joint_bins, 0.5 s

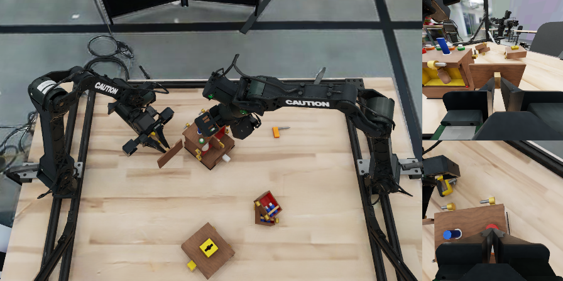R joints -19 117 95 -40 7 -148, 178 15 135, 27 42 -87, 64 -75 -17, 0. L joints 51 114 51 -41 73 105, 101 162 73, -66 -70 -29, -73 68 1, 10. Camera -309 19 1022, 42 1 -91, -1 -100 -1

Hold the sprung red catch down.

128 128 128 128 128 128 0 129 134 134 123 131 135 0
